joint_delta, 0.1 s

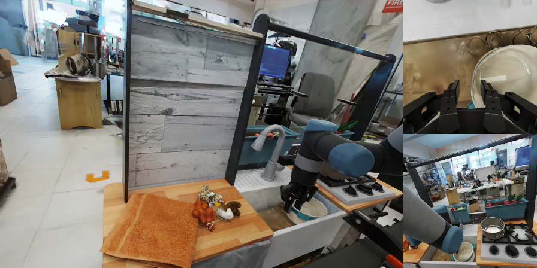R joints -198 -31 98 -154 -91 -13, 619 -62 80, -5 0 -100, -9 -100 0, 32. Camera 268 480 504, 84 -39 -37, -36 -92 15

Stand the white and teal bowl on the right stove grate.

R502500499499495503468
